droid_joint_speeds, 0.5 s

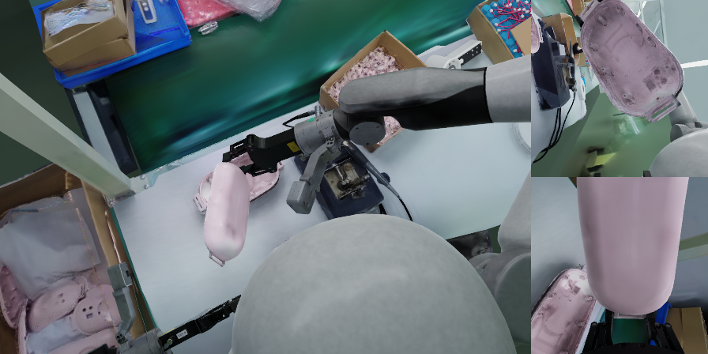R joints 103 52 -134 -113 12 -15 0, 363 -4 182, 17 85 -49, 54 33 77, 39. L joints -61 82 129 -116 -104 9 -61, 131 102 191, 5 -100 6, -10 6 99, 50. Camera 123 47 1084, 21 -9 -97, -41 -91 0

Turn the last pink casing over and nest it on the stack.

[-0.38, 0.37, 0.37, 0.64, -1.51, -0.75, -1.27, 1.00, 0.19, -0.43, -0.64, -0.05, -0.60, 0.13, 0.55, 0.26]
